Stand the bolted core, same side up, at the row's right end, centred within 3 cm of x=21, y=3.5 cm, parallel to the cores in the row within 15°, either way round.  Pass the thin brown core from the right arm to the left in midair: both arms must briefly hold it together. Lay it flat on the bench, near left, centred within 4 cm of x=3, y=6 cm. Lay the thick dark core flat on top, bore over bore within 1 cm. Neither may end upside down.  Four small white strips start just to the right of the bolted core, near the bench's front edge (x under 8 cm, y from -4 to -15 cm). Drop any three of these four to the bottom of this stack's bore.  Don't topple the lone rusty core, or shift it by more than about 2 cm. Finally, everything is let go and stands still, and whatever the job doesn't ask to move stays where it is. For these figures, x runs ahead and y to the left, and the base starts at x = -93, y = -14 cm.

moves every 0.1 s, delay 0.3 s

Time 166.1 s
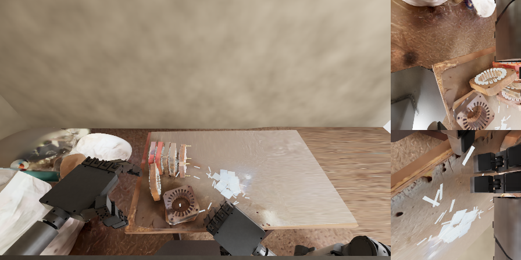C544 R526684305500584555513554417025e602617265 L444632305511599491462512591131e357607260 E500545

hold
hold
hold
R500499501
R500499502
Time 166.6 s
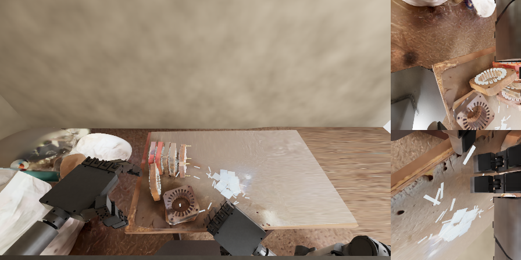C544 R527684305501583555513555417025e603617266 L444632305511599491462512591131e357607260 E500545

hold
hold
hold
hold
hold
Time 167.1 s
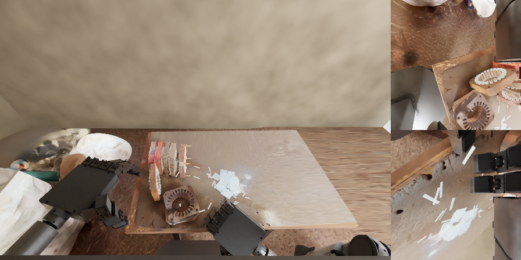C544 R527684306501583555512555417025e603617266 L444632305511599491462512591131e357607260 E500545

hold
R500501501500501501493
R499502501500501501493
R500502501
R500501501500500499493
R500501502500500499493
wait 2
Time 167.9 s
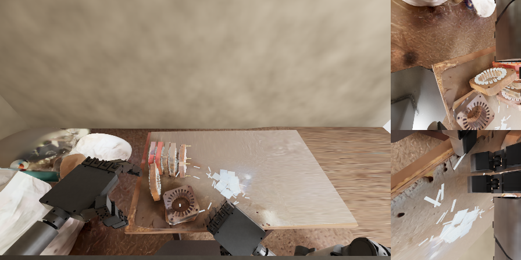C544 R527684306501583555511555417017e602618265 L444632305511599491462512591131e357607260 E500545

hold
hold
hold
R500496500
